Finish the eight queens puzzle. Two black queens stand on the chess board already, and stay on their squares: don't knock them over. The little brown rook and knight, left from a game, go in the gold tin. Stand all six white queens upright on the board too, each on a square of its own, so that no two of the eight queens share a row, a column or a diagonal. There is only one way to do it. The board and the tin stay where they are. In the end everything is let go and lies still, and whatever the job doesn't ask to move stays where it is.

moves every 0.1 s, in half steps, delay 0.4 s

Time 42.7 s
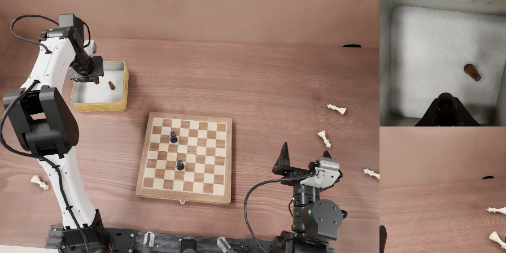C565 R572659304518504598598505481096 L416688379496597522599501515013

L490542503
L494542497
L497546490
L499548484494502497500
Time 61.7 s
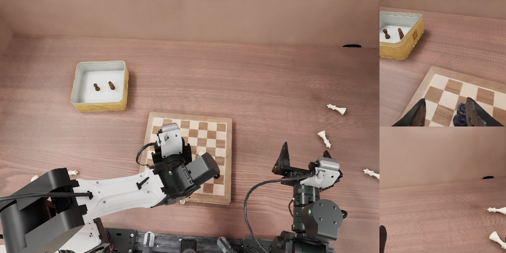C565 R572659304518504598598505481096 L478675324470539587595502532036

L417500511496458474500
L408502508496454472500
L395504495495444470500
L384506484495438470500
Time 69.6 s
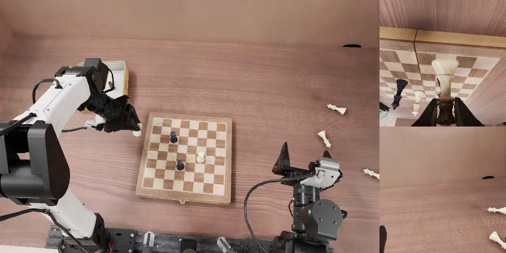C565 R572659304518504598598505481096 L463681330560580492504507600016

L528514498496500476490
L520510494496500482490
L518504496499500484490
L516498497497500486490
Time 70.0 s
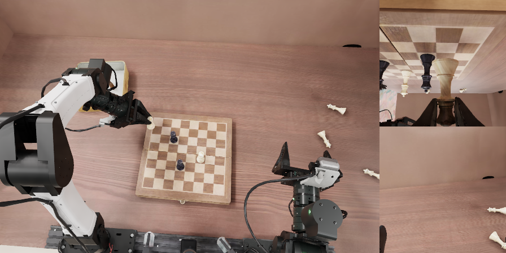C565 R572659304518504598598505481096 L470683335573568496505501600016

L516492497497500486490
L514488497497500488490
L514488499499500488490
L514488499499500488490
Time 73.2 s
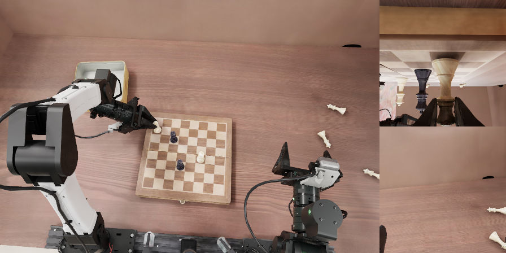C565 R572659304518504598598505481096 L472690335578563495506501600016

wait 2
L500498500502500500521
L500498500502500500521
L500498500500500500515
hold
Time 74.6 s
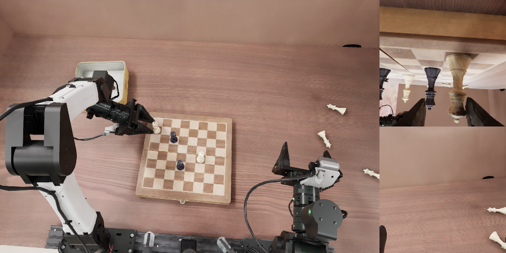C565 R572659304518504598598505481096 L469688333577563491505508600036

L402510440523518558500
L387514428524520568500
L370514419525522578500
L360516418525524584500
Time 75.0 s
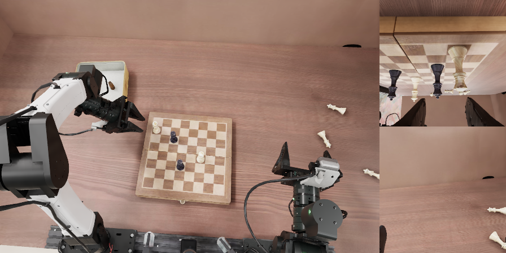C565 R572659304518504598598505481096 L460684330567575496509497600036

L354518418526526588500
L350518419524526590500
L348516417522526590500
L348512415520524591500
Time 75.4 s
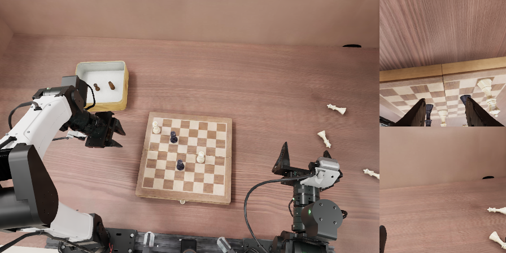C565 R572659304518504598598505481096 L443686316538592501520491598036

L354510416516524587500
L362506418511524585500
L383504428506524574500
L404502436502522564500
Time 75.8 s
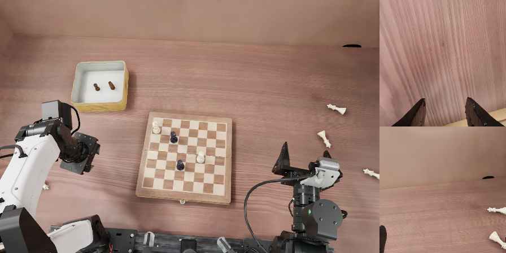C565 R572659304518504598598505481096 L421690303498599516534486593036

L430500452496520549500
L448500460493518539500
L462498475496516528500
L472500480496514522500
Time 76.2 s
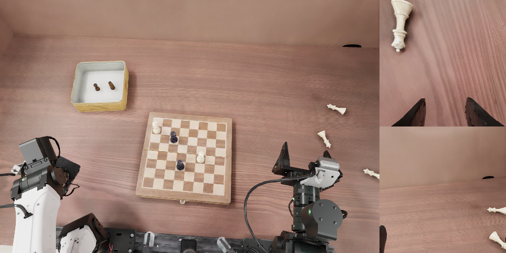C565 R572659304518504598598505481096 L401691292463588529544489589036

L483498489497512516500
L488496495499510512500
L492496499501508508500
L496496500503506506500
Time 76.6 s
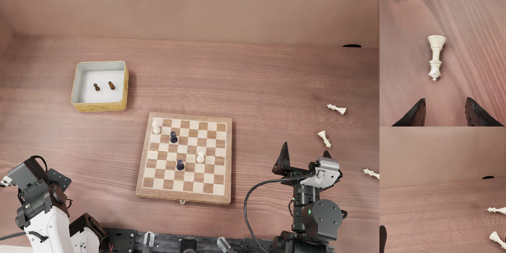C565 R572659304518504598598505481096 L393692287449581531549498587036

L498494504502506504500
L498494504
L498494504
L498492504
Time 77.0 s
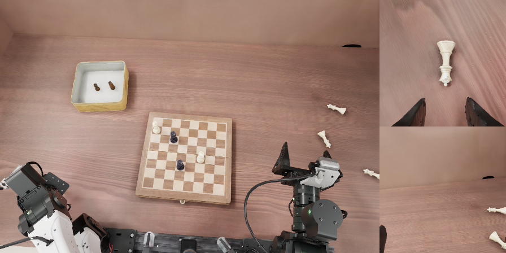C565 R572659304518504598598505481096 L392692285447579532552501585036

L498494504
L498496502
hold
hold
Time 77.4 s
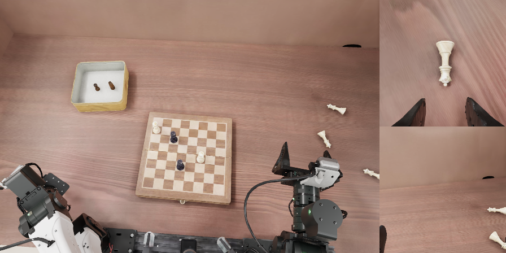C565 R572659304518504598598505481096 L392692286447578533553500585036

hold
L489520507
L479536512
L483554508495500494500
L490554503493500493500
L492542503494500495500
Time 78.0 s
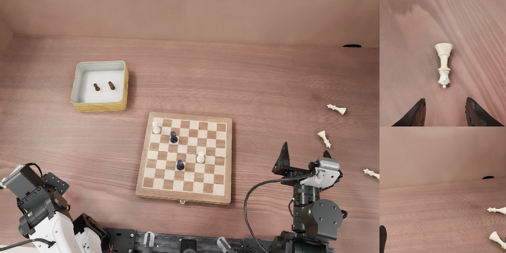C565 R572659304518504598598505481096 L390690287445576535554500584036

L494534503496500496500
L498524498
L498520498
L496520500
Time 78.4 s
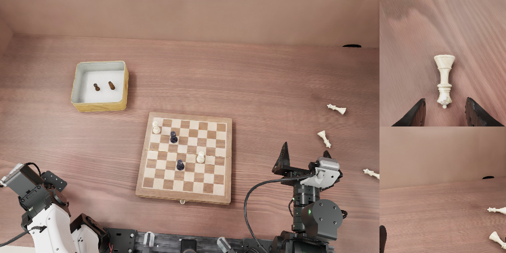C565 R572659304518504598598505481096 L387698290446576534553500585036

L494518503
L496522500
L496522500
L498518500
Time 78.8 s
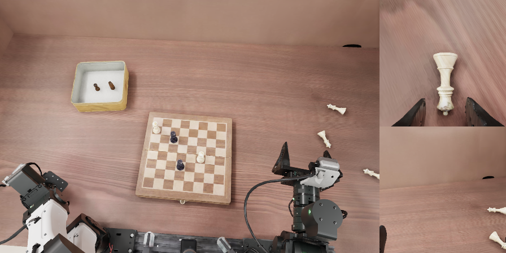C565 R572659304518504598598505481096 L385701290446577534553500585036

L504514498
L504508496
L504506498
L502506498
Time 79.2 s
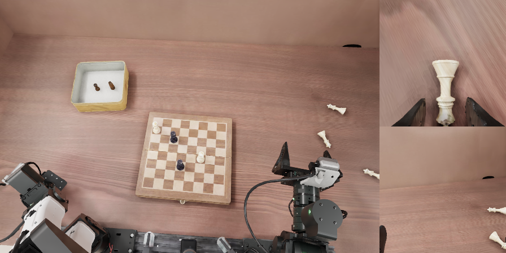C565 R572659304518504598598505481096 L384703291446578533553500585036

L502506498
L502506498
hold
hold
hold
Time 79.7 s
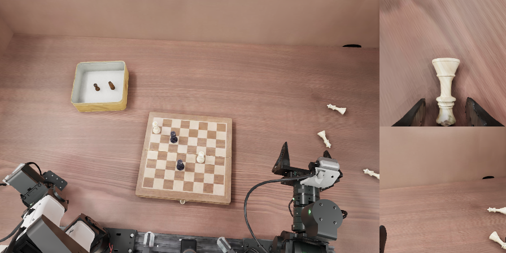C565 R572659304518504598598505481096 L384704291447578533553501585036

hold
hold
hold
hold
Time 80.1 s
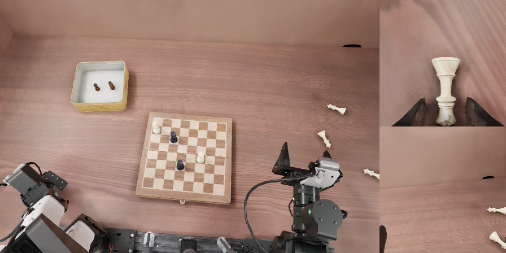C565 R572659304518504598598505481096 L384704291447578533553501585036

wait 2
L502500498500500498473
L502500498500500498473
L504500502500502498488
L504500502500502498494
L504500504500502498494
L504500504500502498494
L502500502
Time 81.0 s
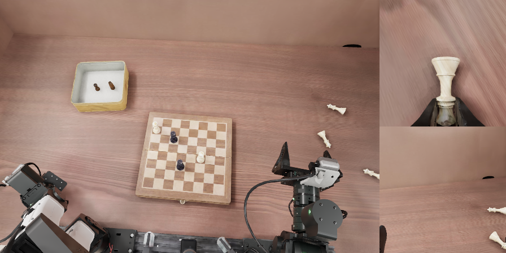C565 R572659304518504598598505481096 L384704290446578532552501585016

L502498504
L500498504
L500498504
L500498504
hold
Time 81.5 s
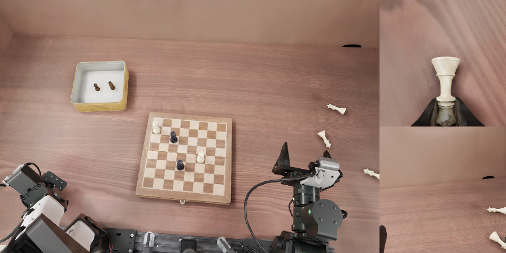C565 R572659304518504598598505481096 L384704290447578532553501585016

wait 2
L498484500
L498468500
L494468505
L487474509505500508490
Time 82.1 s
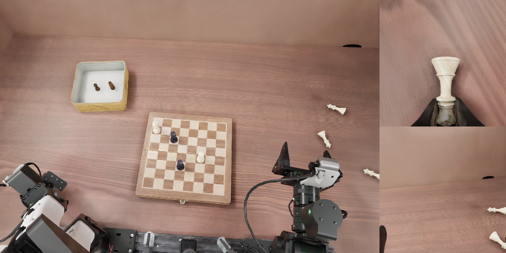C565 R572659304518504598598505481096 L384704290447578532553501585016

L479474510505498512490
L479474510505498512490
L479474510505498512490
L479474508505498512490
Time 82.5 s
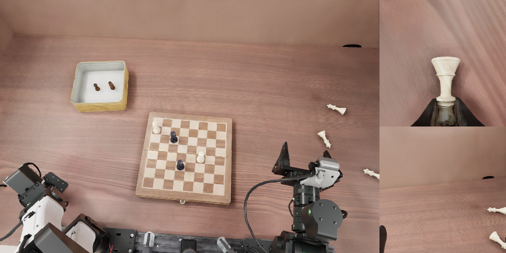C565 R572659304518504598598505481096 L387704289452582531554500584016

L481476508503498512490
L485482507503498508490
L490490501
L494496499
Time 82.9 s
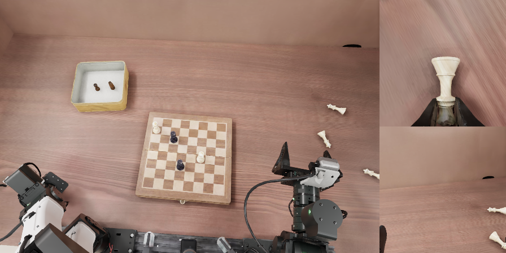C565 R572659304518504598598505481096 L386703290451581532554499584016

L496500498
hold
hold
hold
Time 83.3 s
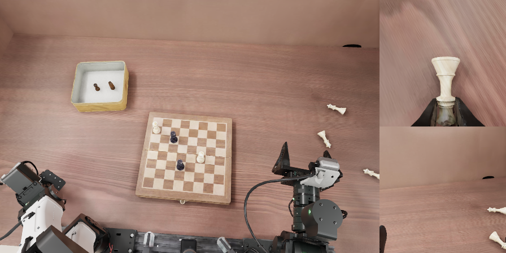C565 R572659304518504598598505481096 L385701291448579533554500584016

hold
L502490498
L502476500
L510456503498500496490
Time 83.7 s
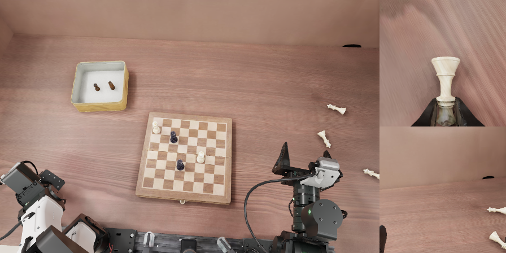C565 R572659304518504598598505481096 L384700290448579533553500585016

L517444507497500494490
L537448511493500487490
L555458511490498477490
L583468513483494463490
L602470515476490456490
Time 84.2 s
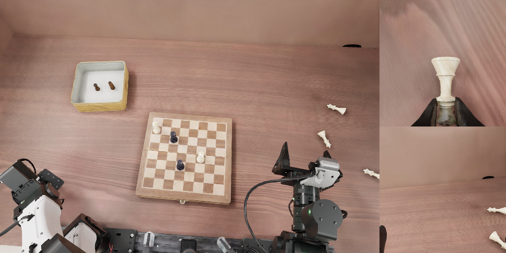C565 R572659304518504598598505481096 L387696290451582530554502584016

L616470520473488448490
L624474517471484444490
L634476520471482440490
L642476522470480436490
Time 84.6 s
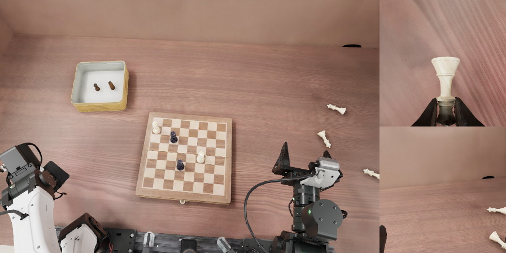C565 R572659304518504598598505481096 L401689291470593519560503580016

L650476521466480433490
L658476516464482429490
L662474516462484427490
L666470514459484425490
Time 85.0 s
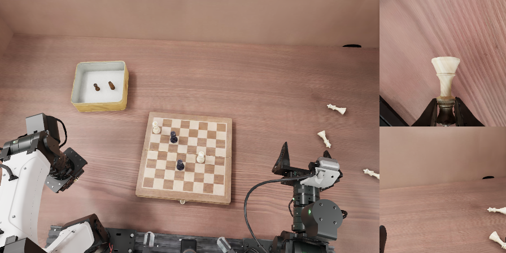C565 R572659304518504598598505481096 L421685294498600496560504580016

L660468512460486427490
L653466509460486431490
L637466506462486437490
L625468505465486443490
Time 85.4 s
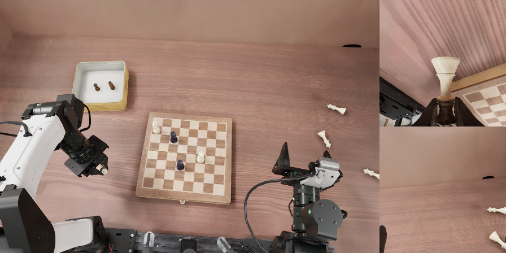C565 R572659304518504598598505481096 L444682296530592475559503581016

L601482503470488452490
L582494501474488460490
L556506499479490472490
L540512499484490479490
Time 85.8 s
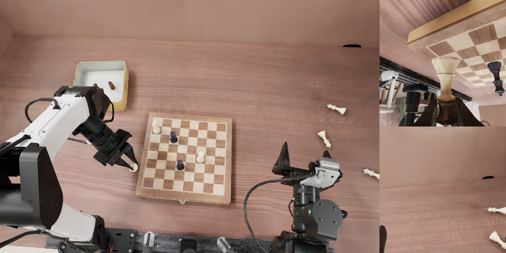C565 R572659304518504598598505481096 L464679298555573461559500581016

L525514492487492485490
L519516486487494489490
L512512481485496493490
L510506479486496495490
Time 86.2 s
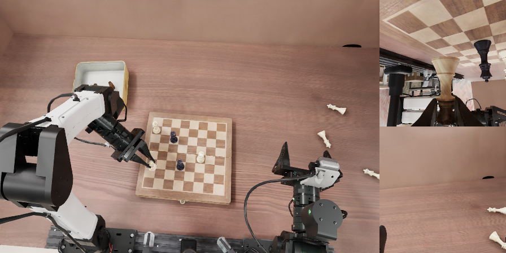C565 R572659304518504598598505481096 L473681300566562457557497582016

L510502479486496495490
L510502479486496495490
L510502479488496495490
L510502479488496495490
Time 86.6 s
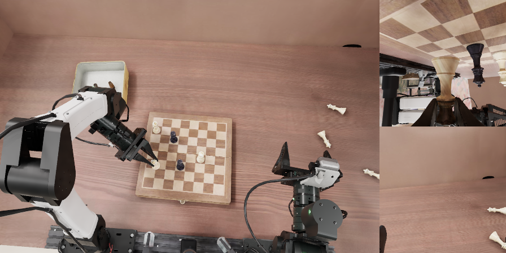C565 R572659304518504598598505481096 L474683301567561458556496583016

L509502483490496495490
L505500492492496497490
L504500496494498499490
hold
hold
